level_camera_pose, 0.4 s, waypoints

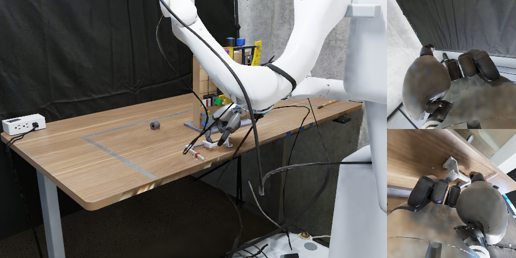R 76 473 1255, -17 94 -30, 61 -14 -78, 31, tips -81 -143 223, -79 -183 225, -38 -138 130, -17 -140 127, 0 -149 119. L -74 -72 1337, -4 38 92, -58 -76 29, 30, tips -56 151 219, -57 192 220, -22 149 125, -2 151 121, 15 158 110. Camera 496, 0 32 95, 100 0 0
R519618564483594470561486422031t500500500i500500500m500500500r500500500l500500500 L482482584496538592442424529030t500500500i500500500m500500500r500500500l500500500

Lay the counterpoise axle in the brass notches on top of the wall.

R519619564483594470561486422029
